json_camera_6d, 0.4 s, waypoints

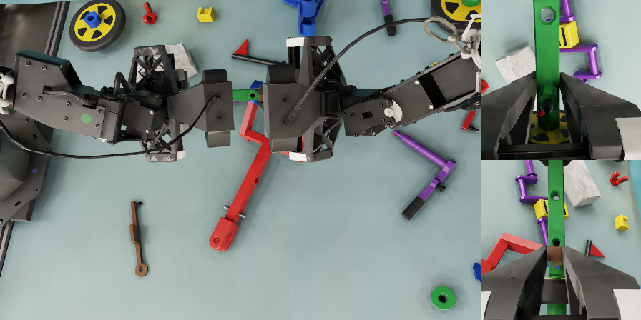R 36 -85 655, -64 -13 76, -5 -98 -21, 10. L -85 -91 711, 27 -23 93, 7 97 22, 15. Camera 707, -27 -36 -89
{"right": {"position": [0.036, -0.085, 0.655], "rotation": [-0.767, 0.173, -0.619, -0.051, -0.977, -0.209], "gripper": 0.010}, "left": {"position": [-0.085, -0.091, 0.711], "rotation": [0.960, -0.010, -0.280, 0.074, 0.973, 0.220], "gripper": 0.015}}

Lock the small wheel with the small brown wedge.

{"right": {"position": [0.038, -0.087, 0.660], "rotation": [-0.750, 0.174, -0.638, -0.056, -0.978, -0.201], "gripper": 0.000}, "left": {"position": [-0.085, -0.091, 0.711], "rotation": [0.959, -0.008, -0.282, 0.073, 0.973, 0.220], "gripper": 0.000}}
